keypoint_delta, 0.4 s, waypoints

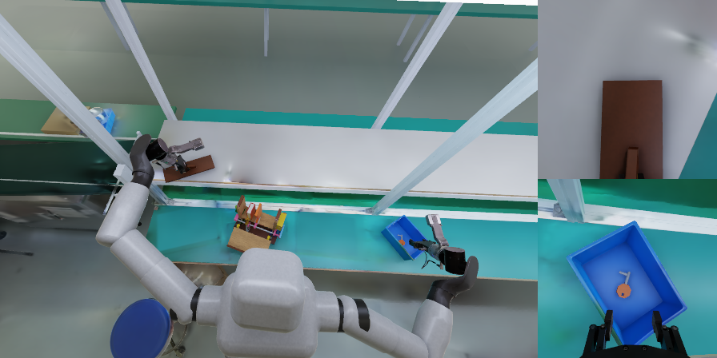R 705 1032 253, 17 86 47, 98 -18 -3, 48. L -381 925 579, 16 94 29, 41 20 -89, 15. Camera 1196, 1 87 49, 100 -2 0

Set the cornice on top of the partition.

R500500500495501500504500500 L501474500493496514505502488
